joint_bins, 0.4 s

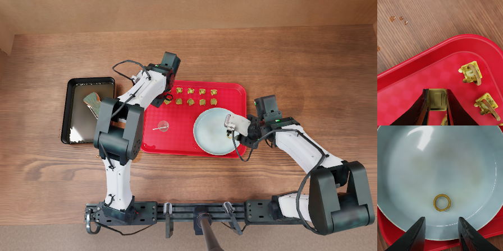R joints 12 85 40 -27 -21 -59, 261 -138 63, 20 41 -89, 94 -32 7, 35. L joints -19 126 90 -49 -20 -77, 427 162 42, 20 29 -94, 85 -53 2, 19. Camera 15 30 928, 31 1 -95, -2 -100 -1

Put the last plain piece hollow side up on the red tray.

128 127 128 128 128 128 95 128 136 128 133 129 128 32
